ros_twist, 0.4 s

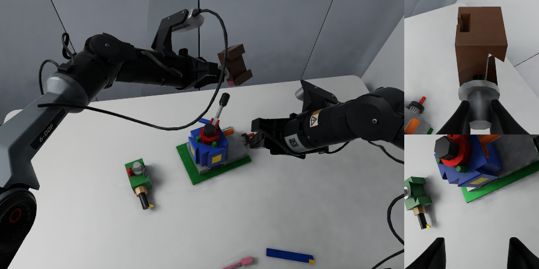R 280 -115 238, 34 43 -84, -11 -87 -49, 45. L 408 -33 310, 23 -84 -49, -61 -52 61, 17. Camera 10 48 710, 55 -8 -83, -14 -99 0

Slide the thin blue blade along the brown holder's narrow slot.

right_twist: {linear: {x: -0.096, y: -0.016, z: -0.067}, angular: {x: -0.35, y: -0.03, z: 0.61}}
right_gripper: {position: 0.044}
left_twist: {linear: {x: 0.000, y: 0.000, z: 0.000}, angular: {x: 0.00, y: 0.00, z: 0.00}}
left_gripper: {position: 0.000}
